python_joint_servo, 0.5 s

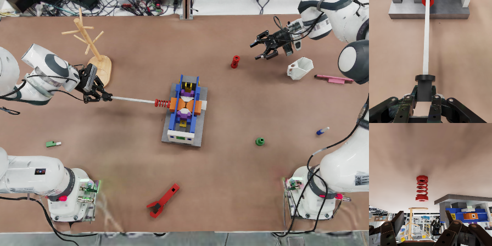R joints -3 45 1 -89 59 101 45, 631 -332 115, -19 85 -50, -98 -22 0, 71. L joints 0 2 -6 -150 -50 139 135, 392 401 101, -7 -51 -86, -99 14 0, 24. Camera -86 22 1039, 34 0 -94, -1 -100 0
right.servo_j([-0.048, 0.788, 0.011, -1.548, 1.023, 1.768, 0.785])
right.gripper.move(0.071)
left.servo_j([0.004, 0.026, -0.109, -2.611, -0.874, 2.428, 2.349])
left.gripper.move(0.024)

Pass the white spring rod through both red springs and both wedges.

right.servo_j([-0.028, 0.807, 0.017, -1.502, 1.023, 1.772, 0.823])
right.gripper.move(0.072)
left.gripper.move(0.000)
